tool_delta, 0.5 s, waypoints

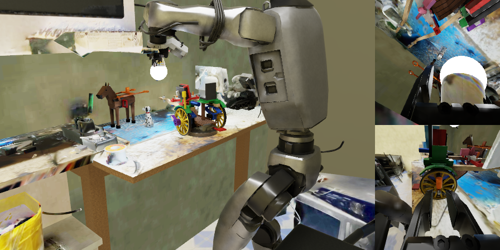R 141 233 988, -84 14 -53, -53 2 85, 21. L -92 123 942, -6 96 27, -3 27 -96, 32. Camera 302, 0 29 96, 100 0 0

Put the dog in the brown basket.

R500500500500500500501 L481489515494491527499
